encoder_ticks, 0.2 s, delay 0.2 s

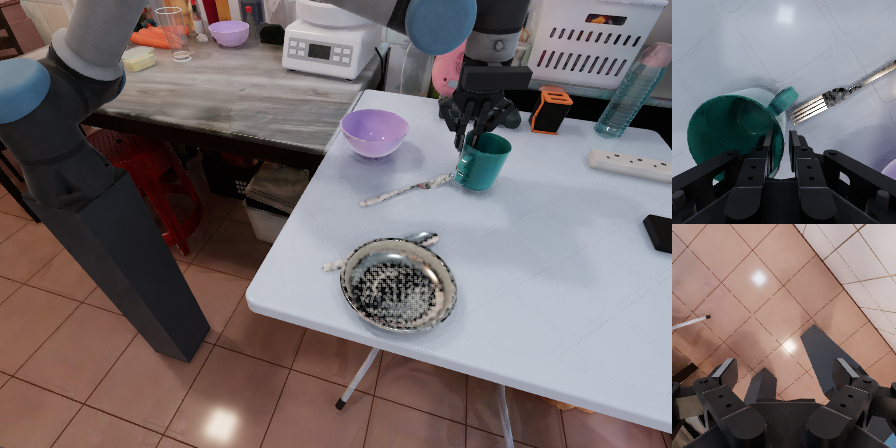R joints -204 -117 114 -86 -90 19, 324 -247 302, 0 -1 -100, -68 -74 1, 85. L joints -172 -45 62 -110 -91 88, 767 483 97, 7 -1 -100, -98 -17 -7, 14. Camera 677 -130 439, -18 67 -72, 96 28 2
-268,713,3343,1065,1021,2261,85,89,1533,2753,791,1013,3044,14

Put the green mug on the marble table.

-268,713,3343,1065,1021,2261,85,87,1533,2756,787,1013,3043,0
